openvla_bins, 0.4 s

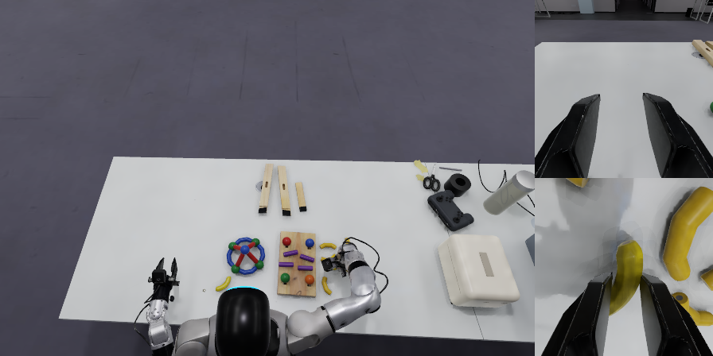R 261 320 1166, 3 49 87, -25 -84 48, 19. L -327 275 1068, -1 -74 67, 100 -1 0, 33. Camera 1184, 0 -54 -84

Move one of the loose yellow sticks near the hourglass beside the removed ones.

127 131 133 128 129 128 0 128 128 128 128 128 128 100
